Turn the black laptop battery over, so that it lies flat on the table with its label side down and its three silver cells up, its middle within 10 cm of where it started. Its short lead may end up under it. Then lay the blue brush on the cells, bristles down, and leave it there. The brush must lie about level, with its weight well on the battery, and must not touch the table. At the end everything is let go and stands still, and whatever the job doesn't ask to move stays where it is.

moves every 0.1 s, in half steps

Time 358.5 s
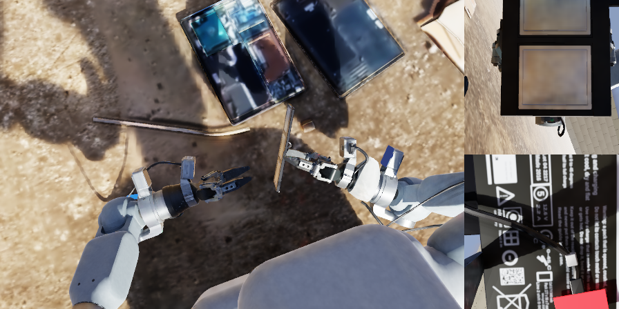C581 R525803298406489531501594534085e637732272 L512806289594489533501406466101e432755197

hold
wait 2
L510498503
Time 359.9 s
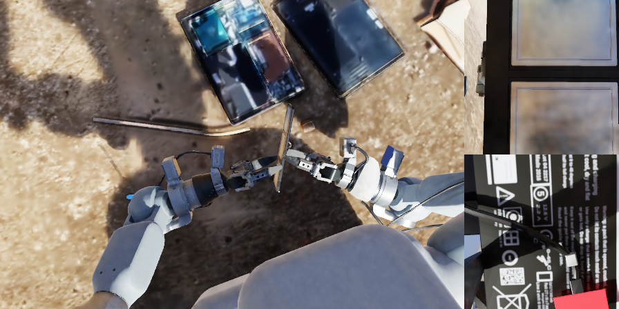C581 R524803298406489531500594535085e637732272 L528805295594488533500406466097e438758202

Re504502489 L506496502500502500465
L504496501501500498474
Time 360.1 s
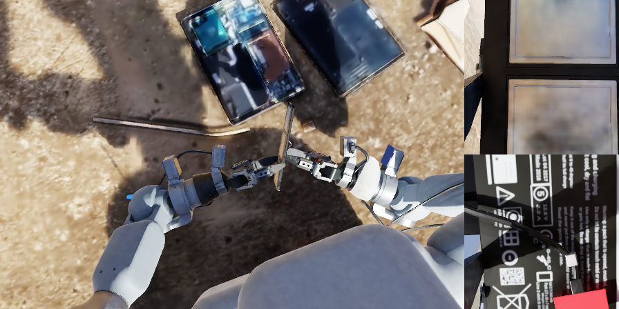C581 R525803299406489532500594535085e637732271 L528804295594488533500406466085e438758202

L502498501501500498482
L502498501500500500482
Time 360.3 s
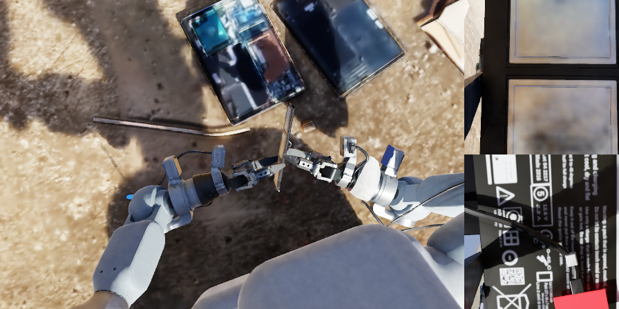C581 R525803299406489532501594535085e637732271 L528805295594488533500406466085e438758202

L502496501502500501482
R499500497497500501518
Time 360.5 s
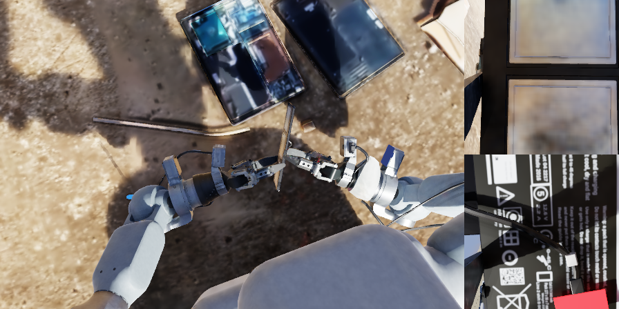C581 R525803299406489532500594535086e637732271 L528804295594488533500406466085e438758202

R499502497498500499518
R500502500500500500515
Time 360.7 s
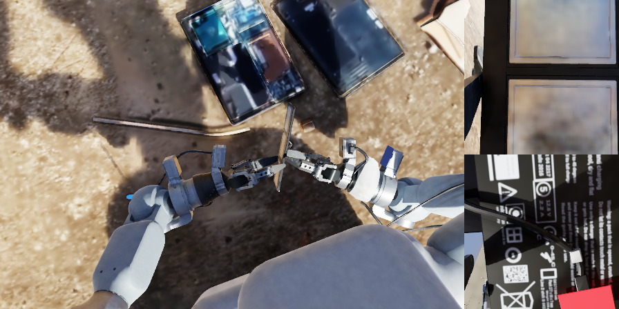C581 R524802298406488531500594534099e637732271 L528805295594488533500406465085e438758202

R503502503500500500505
R503504503
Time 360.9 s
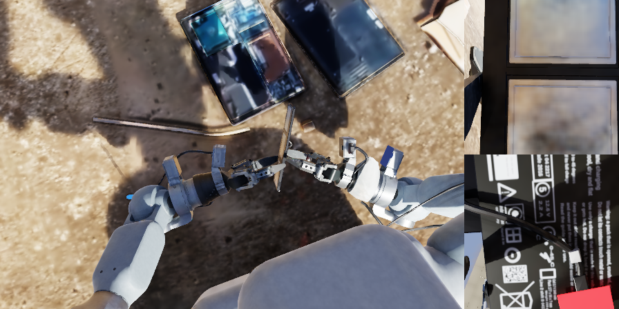C581 R524802298406488531499594534101e637732271 L528804295594488533500406465085e438758202

R501504503
hold
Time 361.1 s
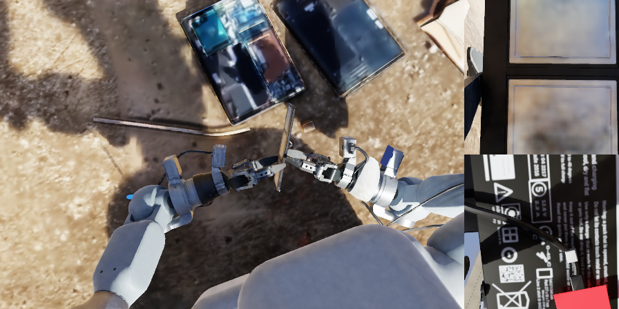C581 R524803298406488531500594534101e637732271 L528804295594488533500406465085e438758202

R511502497 L498500499
R521502494 L494500498
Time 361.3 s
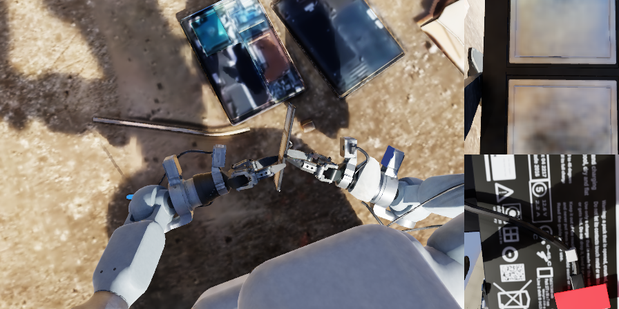C581 R525803298406488531499594534101e638732271 L528804295594488533500406465085e438758202

R544506487 L490506497501502503490
R562508482 L487512496502502507490
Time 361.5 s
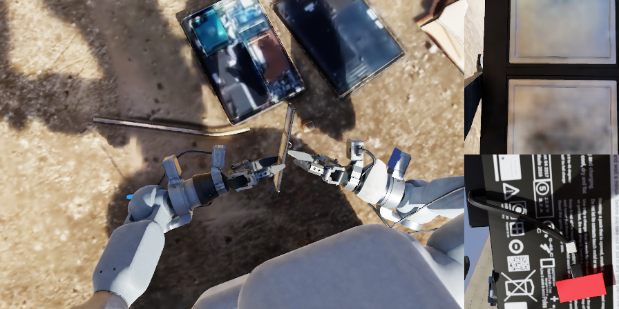C581 R528802297406487531499594534101e639731270 L528804295594488532500406465085e437758202

R573506482502502492500 L489522496508506515490
R574498484504502487500 L494526498512508521490
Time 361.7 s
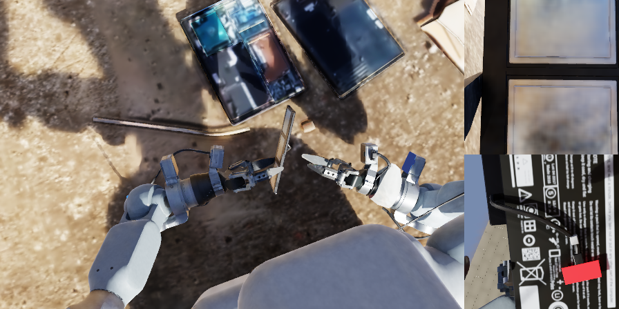C581 R538803295406491532503594535101e642728269 L527807294595493530505408462085e436757203

R547492490503502490500e531466481 L497516503508506513490
R538478493507502485500e538448485 L500520500511508518490
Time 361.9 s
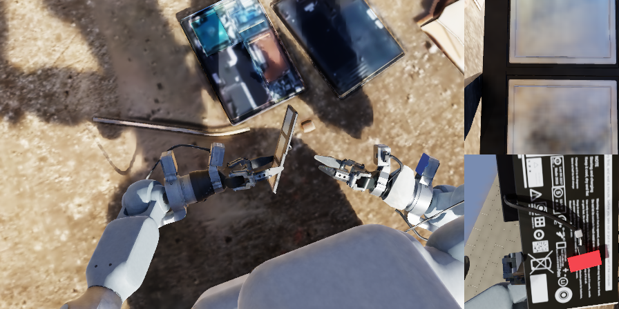C581 R542803294405493532506593536101e645724268 L527808295596496528508409459085e435757204

R544462500509506478500 L504534499516512528490
R553450507511508472500 L505534504517514531490
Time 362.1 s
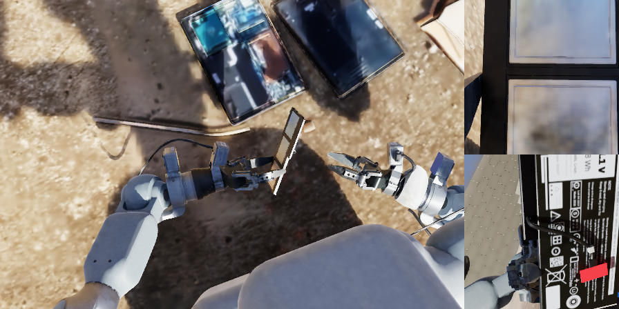C581 R547801295406501534515591540101e650716267 L528812294597504524515412454085e434756206

R542444501511506472500 L507532504517516531490
R534448498511504474500 L508534502519516531490
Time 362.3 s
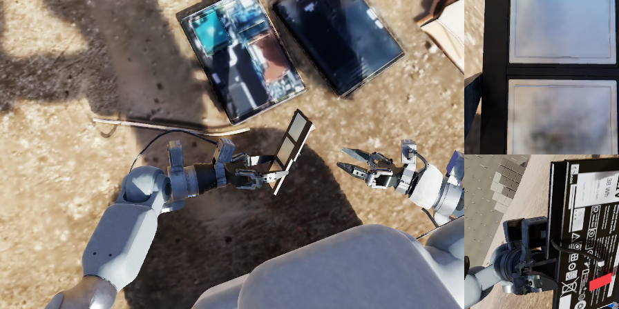C581 R552796296408510537526586543101e654705269 L528816295597513520522417448085e432755208

R530454499509504478500 L505534504519514531490
R520466498505504485500 L505534504517514531490
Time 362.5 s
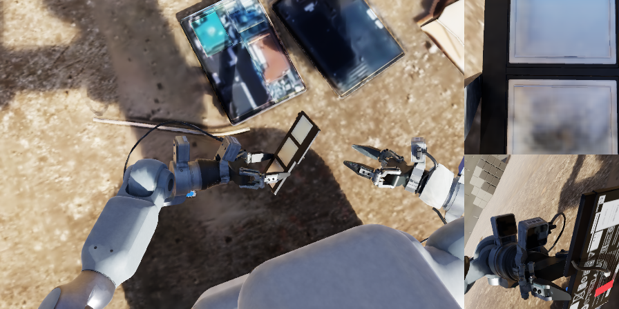C581 R556791297409516539535582546101e656695270 L529820295596524516528424441085e431754211

R512478495503502490500 L506532502519514531490
R502490494 L508532502520514530490
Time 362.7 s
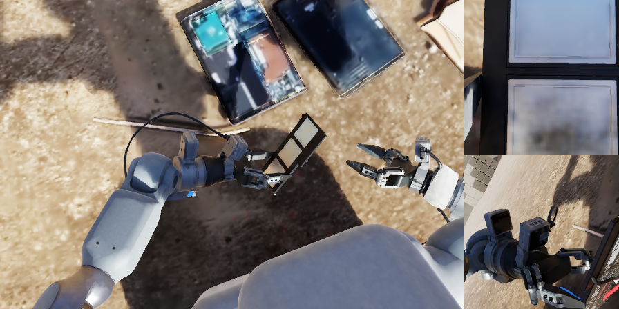C581 R558789297411519540538580547101e656691271 L530823295593534513534432435085e430753213

R499496496 L508532501518514529490
L508534502517514531490
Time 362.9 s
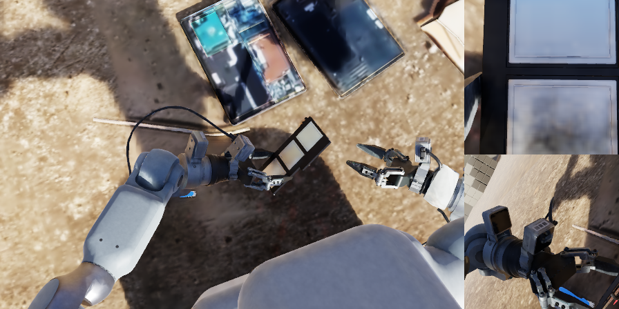C581 R557789296411519540538580547101e656690271 L530829295588545511539443428085e429752215

L510530503517516531490
L511530504520516530490
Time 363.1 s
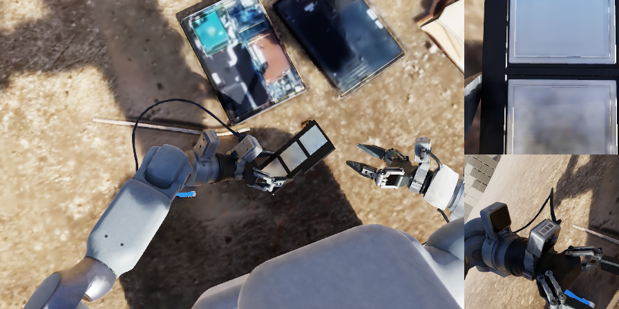C581 R557789296411519540538580547101e656690271 L531832296583555510540452422085e429752217

L511530506520514530490
Re504500489 L512532502517514531490
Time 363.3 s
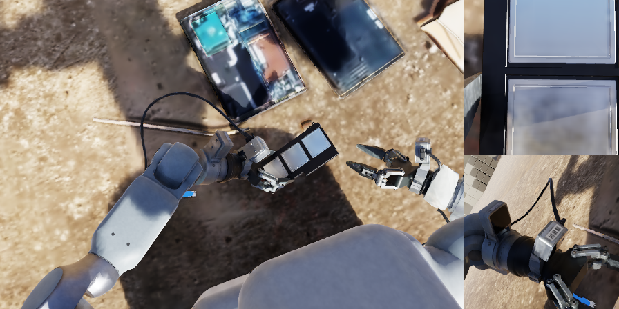C581 R557789296411520540538580547101e656690270 L532836296577563510542462417085e429751219

Re504500489 L512530502517516531490
L511530504518516529490
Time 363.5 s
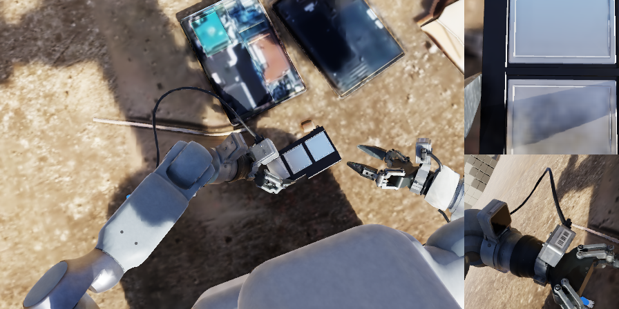C581 R558789296411520540539579547101e657690270 L533839296572569510541470414085e430751221

L509532505520514530490
L508534502519514531490
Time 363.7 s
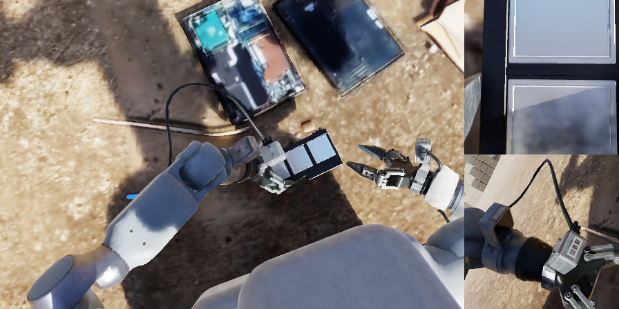C581 R558789296411520540538579547101e657690270 L533843297562578512539483410085e431752224

L510534501518516529490
L510540503515514524490
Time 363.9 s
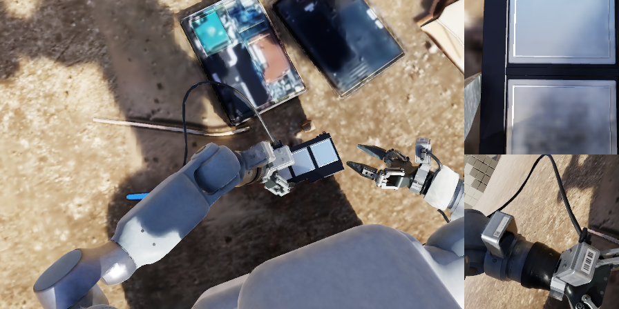C581 R558789296411520540538580547101e657690269 L535847297555582514535492407085e433752227

L505548504512510521490
L497552501508506515490
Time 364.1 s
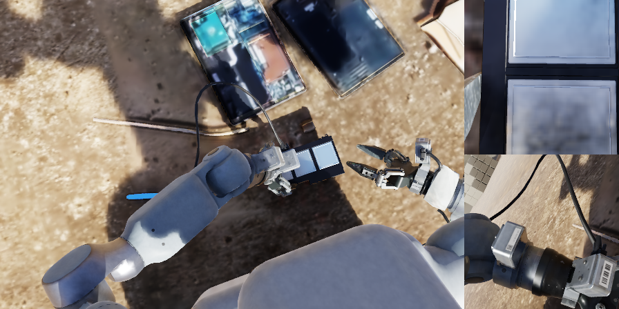C581 R558789296411520540538580547101e657690269 L535850297551585515533497406085e435753228

L496544501504502508490
L493540502
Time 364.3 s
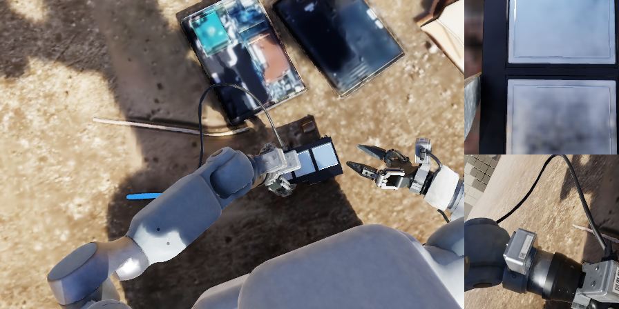C581 R557789296411520540538580547101e657690269 L535855298549586516532499405085e438754229

L496532499501500504490
L496526499
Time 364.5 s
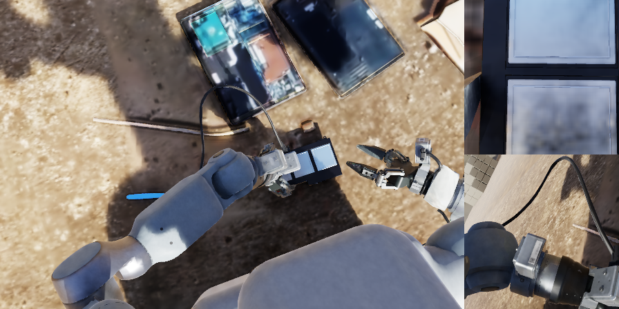C581 R557789296411520540538580547101e657690269 L536858298548586516532500405085e439754229

L496522499
L494520498
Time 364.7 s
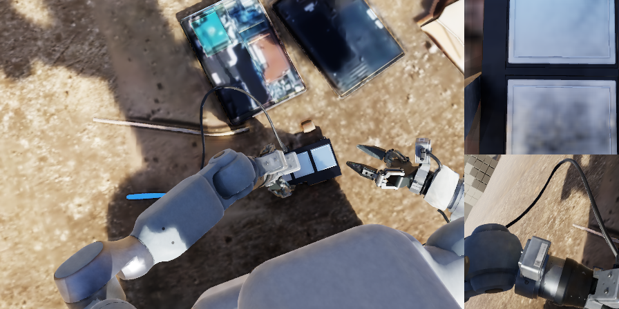C581 R557789296411520540538580547101e657690269 L535859298548586516532500405085e440755230

L496520499e501498509
L498518499e503498511
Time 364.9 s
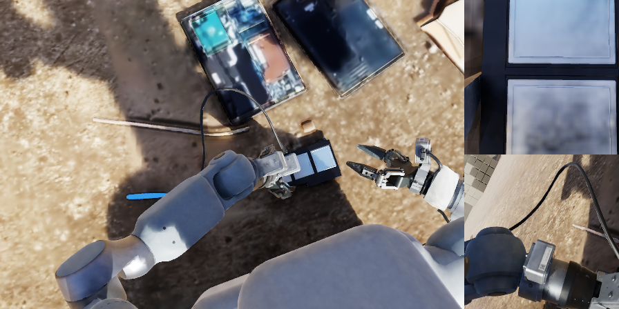C581 R557789296411520540538580547101e657690269 L536861297548586516532500405085e440755230

Re504502489 L495514503
Re504502489 L494512504
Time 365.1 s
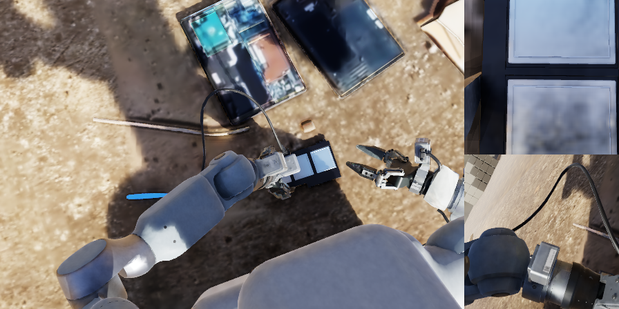C581 R557789296410520540538580547101e657690268 L536862297548586516532500405085e440755231

L494508504502502501517
L495504503502502501517
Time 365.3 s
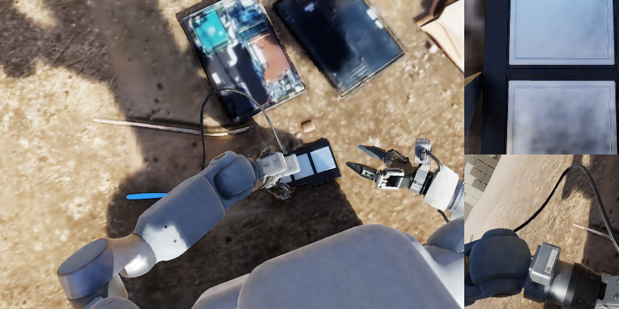C581 R557789296410520540538580547101e657690268 L536862297548586516532500405086e441755231

L493502502499500502514
L493504502499500502505
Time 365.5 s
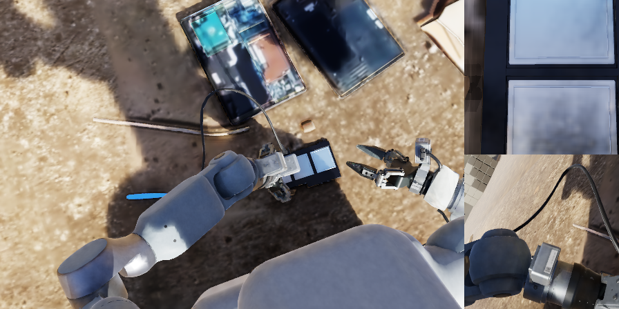C581 R557789296411520540538580547101e657690268 L536862297548586516532500405100e441755231

L493504502
L493504502
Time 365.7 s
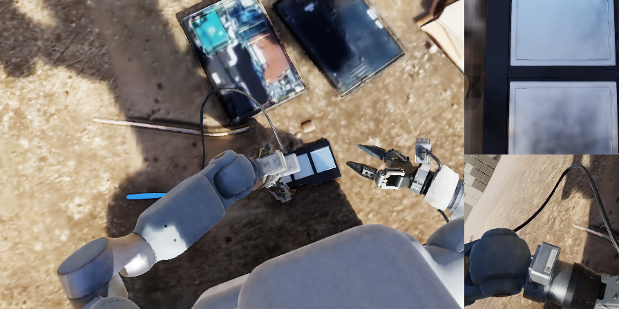C581 R558789296411520540538580547101e657690268 L536862297548586516532500405101e441755231

L494504500
L494504500
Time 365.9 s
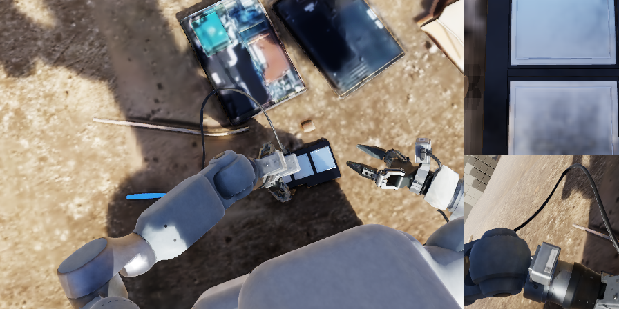C581 R558789296411520540538580547101e657690268 L536862297548586516532500405101e441755231

L496502501
L496502501
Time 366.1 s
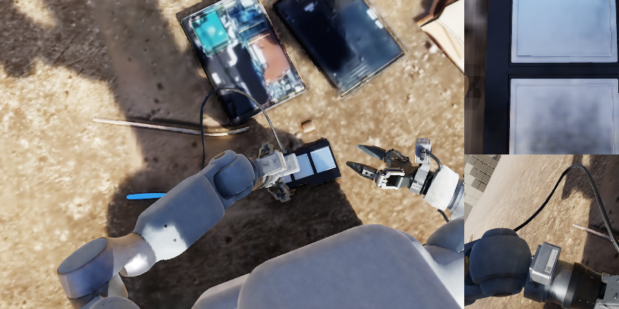C581 R557789296411520540538580547101e657690268 L535863298548586516532500405101e441755231

hold
hold
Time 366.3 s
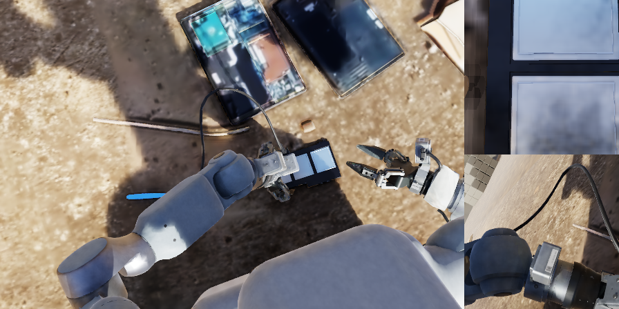C581 R557789296411520540538580547101e657690268 L535863298548586516532500405101e441755231

hold
hold
L498492499
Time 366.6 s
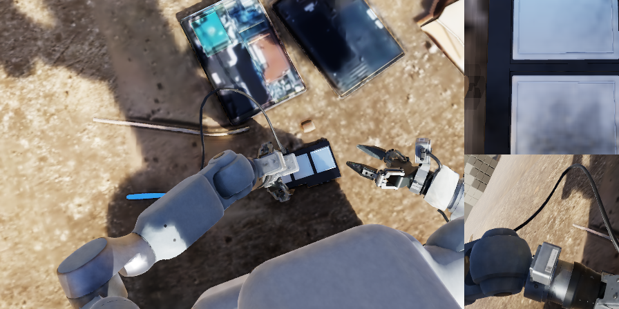C581 R557789296411520540538580547101e657690268 L535863297548586516532500405101e440755231

L498484499
L494464498
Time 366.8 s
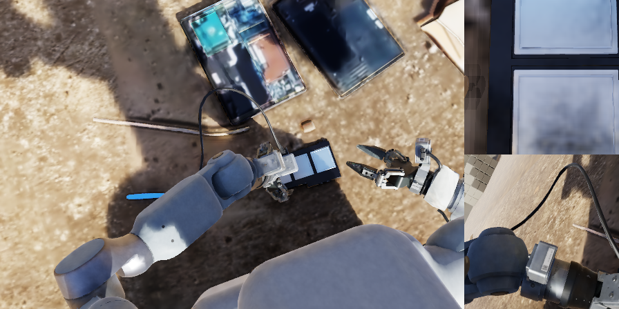C581 R557789296411520540538580547101e657690268 L534861297547587516532500405101e439754231

L494448498
L478440497501502498460
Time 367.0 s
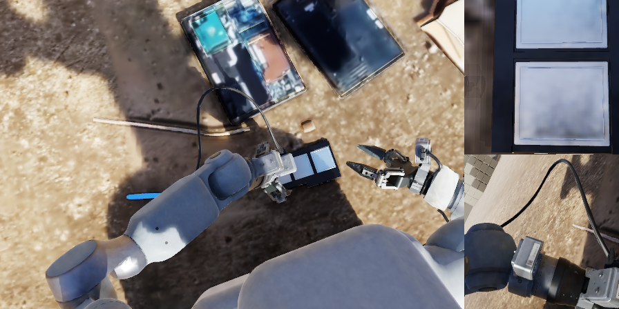C581 R557789296411520540538580547101e657690268 L533858297547587516532500405101e436753230

L466438495501504498460
L447452495502504501460
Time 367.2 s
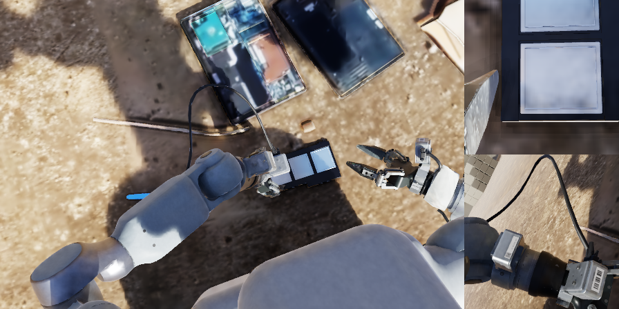C581 R557789296411520540538580547101e657690268 L527851295547587515530500405066e430749228

L443462494503506499469
L452476493501506498480
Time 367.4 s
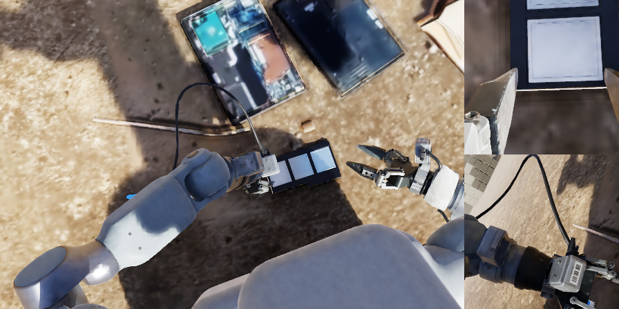C581 R557789296411520540538580547101e657690268 L521848295548587514528500404046e425746227

L447484495500506500490
L442484492501508498500
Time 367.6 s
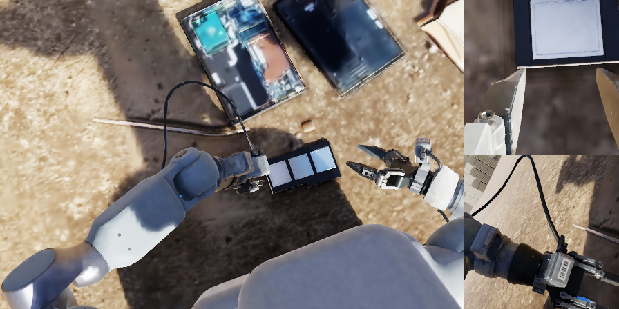C581 R557789296411520540538580547101e657690268 L516846294549586513526500403040e421743226

L435488492500506500500
L436492490500506500500
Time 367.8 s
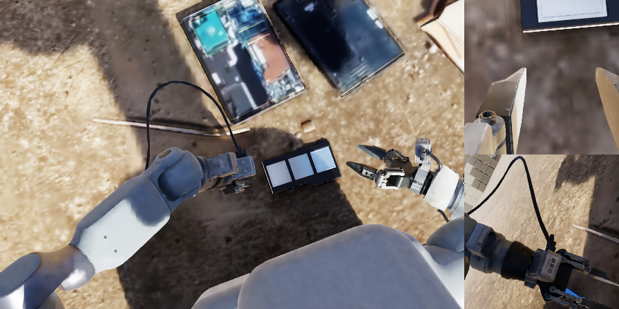C581 R557789296411520540538580547101e657690268 L509846293549586512523500403040e417740224

L439492487500508500500
L434498489499506502500
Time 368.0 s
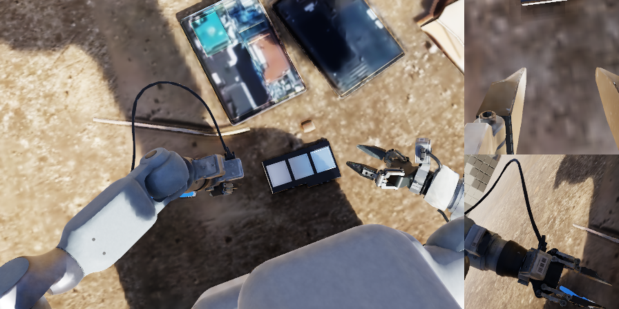C581 R557789296411520540538580547101e657690268 L502845291549587511521500402040e413737223

L438498490500506500500
L434500489500506500500
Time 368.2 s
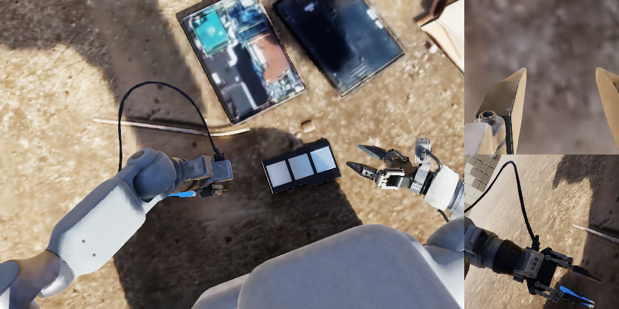C581 R557789296411520540538580547101e657690268 L498845291549586510519500402040e411735221

L432504489500506500500
L434504489500506500500
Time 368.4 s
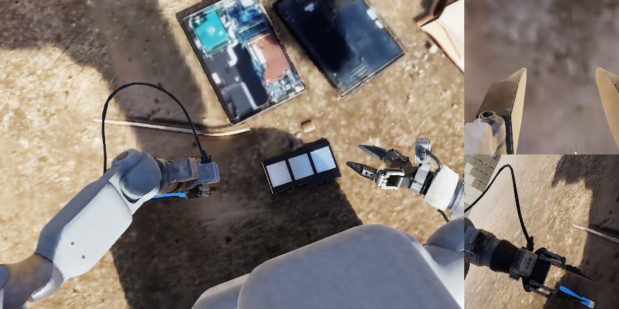C581 R557789296411520540538580547101e657690268 L491845290550586509517500401040e409732220

L430504488499506502500
L432502489499506502500
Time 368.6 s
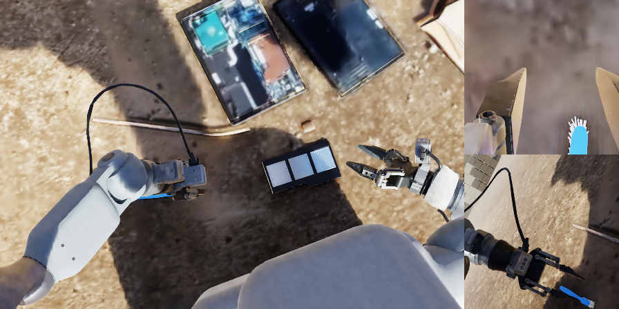C581 R557789296411520540538580547101e657690268 L482845288550586507514500401040e406730218

L434502489500506500500
L430504488500506500500
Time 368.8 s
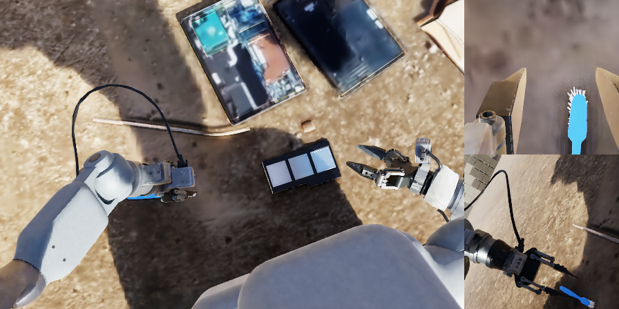C581 R557789296411520540538580547101e657690268 L478845287550586506512501401040e405728217

L430504488
L432506490499504502500e493492483
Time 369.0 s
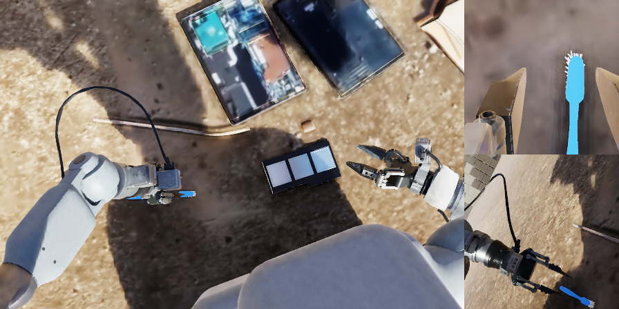C581 R557789296411520540538580547101e657690268 L469846285550586505509501400040e403726215

L436508490500506500500e496496486
L442508492500504500500
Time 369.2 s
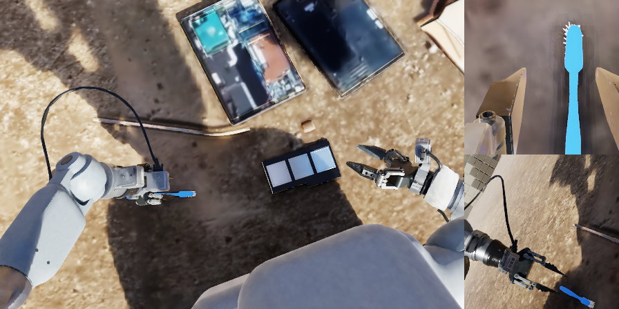C581 R557789296411520540538580547101e657690268 L463846284550586504507501400040e402725214

L461508491
L472508497
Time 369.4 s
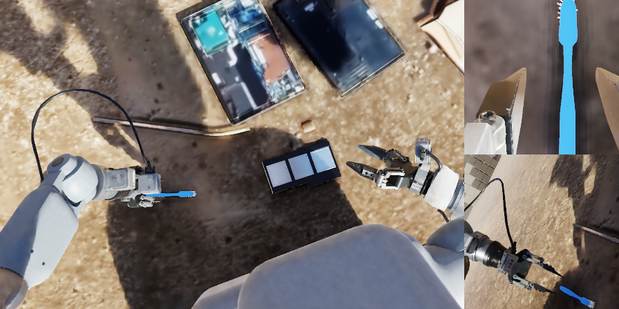C581 R557789296411520540538580547101e657690268 L459847284550587504506500400040e402725213

L475510498500504500500
L472512497
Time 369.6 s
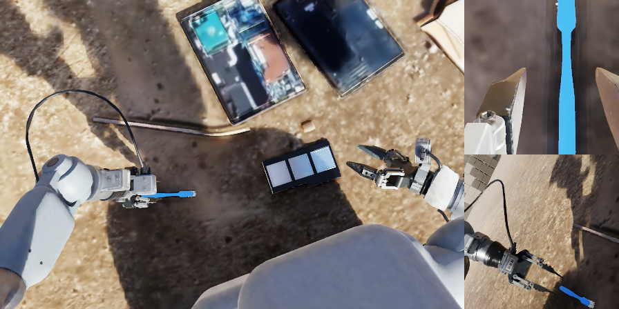C581 R557789296411520540538580547101e657690268 L456848283550587503505501400040e402725214

L479510500
L486508498
